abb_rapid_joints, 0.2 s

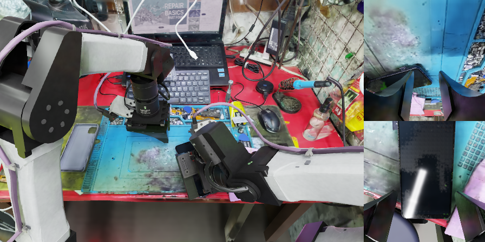R joints 46 72 23 -4 15 19, 209 -61 18, 59 24 -77, 38 -93 0, 87. L joints -24 114 82 -59 0 -110, 330 47 46, -1 0 -100, 100 -7 -1, 38. Camera -80 2 558, 67 -1 -75, -1 -100 0
T_ROB_R: MoveAbsJ [45.7,72.4,23.3,-3.5,14.7,18.6], vmax, fine, tool0;
T_ROB_R: g_MoveTo 86.9;
T_ROB_L: MoveAbsJ [-24.2,113.7,82.2,-59.2,-0.1,-109.8], vmax, fine, tool0;
T_ROB_L: g_MoveTo 37.9;

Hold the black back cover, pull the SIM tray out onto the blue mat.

T_ROB_R: MoveAbsJ [45.7,72.6,24.0,-5.2,14.8,18.6], vmax, fine, tool0;
T_ROB_R: g_MoveTo 47.2;
T_ROB_L: g_MoveTo 37.6;
